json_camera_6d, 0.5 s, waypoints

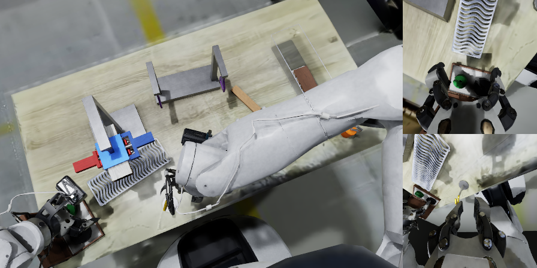R -32 138 750, -18 30 94, 97 23 11, 25. L -327 199 828, 30 -19 93, 75 65 -11, 98. Camera 908, 0 -26 -96
{"right": {"position": [-0.032, 0.138, 0.750], "rotation": [0.183, -0.924, 0.334, 0.967, 0.231, 0.108], "gripper": 0.025}, "left": {"position": [-0.327, 0.199, 0.828], "rotation": [0.586, -0.737, -0.338, 0.752, 0.650, -0.114], "gripper": 0.098}}

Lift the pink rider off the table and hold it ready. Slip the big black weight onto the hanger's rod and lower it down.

{"right": {"position": [0.057, 0.083, 0.763], "rotation": [0.023, -0.917, 0.398, 0.937, 0.158, 0.310], "gripper": 0.032}, "left": {"position": [-0.322, 0.208, 0.816], "rotation": [0.450, -0.822, -0.349, 0.868, 0.494, -0.043], "gripper": 0.097}}
